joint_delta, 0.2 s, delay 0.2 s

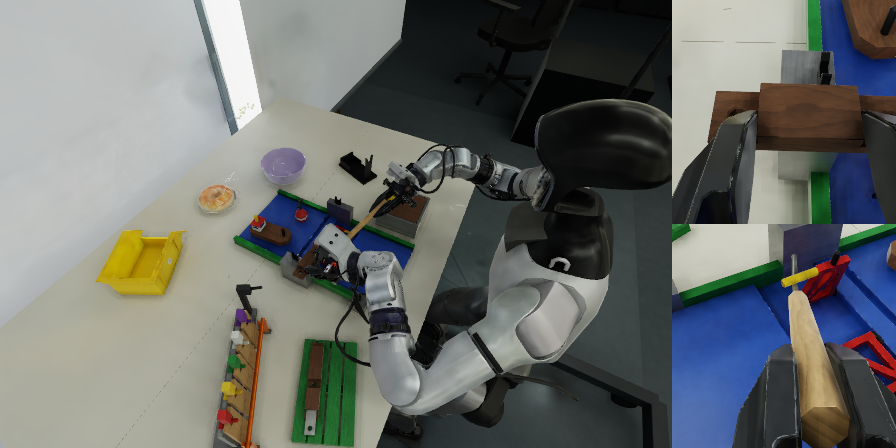R joints -28 -45 8 -21 34 41 42, 311 -67 122, 44 81 -39, 88 -47 2, 12. L joints -49 50 -44 -21 -91 23 67, 375 111 106, 88 0 -48, 0 -100 0, 40. Camera 143 435 701, 31 -56 -77, -88 -48 0

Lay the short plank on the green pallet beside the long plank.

R498488497514502498521488 L659658574334491438475460
